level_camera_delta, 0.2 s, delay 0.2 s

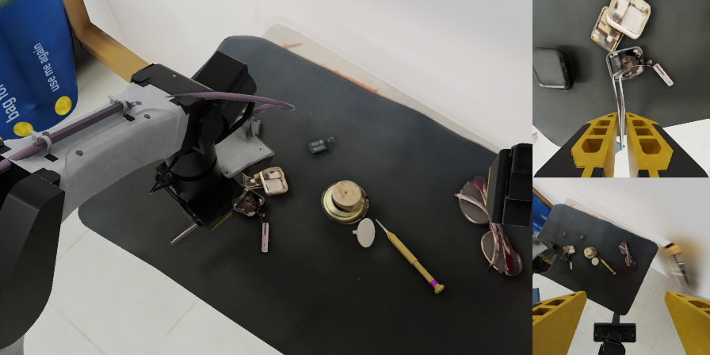R 263 510 262, 8 88 46, 99 -1 -14, 94. L -76 770 375, 5 100 1, 68 -3 -73, 8. Camera 819, 0 88 48, 100 0 0

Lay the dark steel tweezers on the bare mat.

R500500500500500500500 L459520518498502507499
